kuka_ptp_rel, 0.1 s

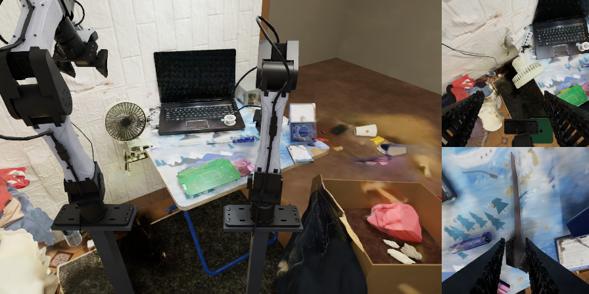R joints -8 111 75 -46 0 5, 376 -285 39, 14 -2 -99, -24 -97 -1, 35. L joints 11 77 99 -84 6 10, 275 270 317, 47 0 -88, 0 -100 0, 94. Camera -518 -122 625, 81 1 -59, 1 -100 0

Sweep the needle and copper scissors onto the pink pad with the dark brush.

R: PTP_REL {A1 1.07, A2 -1.49, A3 -0.95, A4 -1.07, A5 0.54, A6 4.76}
R: GRIP(75.7)
